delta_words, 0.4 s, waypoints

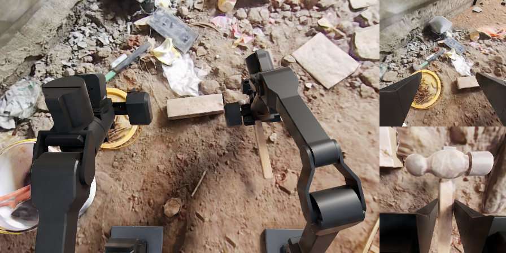R 130 777 235, -2 100 0, 99 2 13, 19. L -203 542 229, 0 65 76, 100 -1 0, 86. Camera 836, -7 96 27, 100 7 0

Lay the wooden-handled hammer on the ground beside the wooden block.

R right 1 down 17 near 1 tipaway 0 close 19 L right 0 cw 4 tipleft 5
